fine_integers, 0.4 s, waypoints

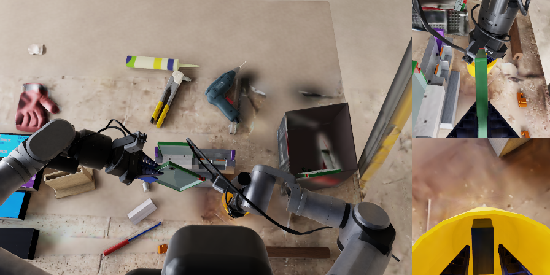R 332 -98 36, 12 21 -97, 87 -50 0, 31. L 353 126 293, -6 -83 -55, -99 -4 16, 10. Camera 55 -18 1173, 41 2 -91, 2 -100 -1
33179,-9750,3585,-25971,-15065,-3260,3146,35350,12608,29334,16887,-14976,7373,1013

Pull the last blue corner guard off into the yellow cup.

32561,-11369,12247,-25604,-12730,-3027,4622,37491,10598,30219,17956,-9555,6641,0
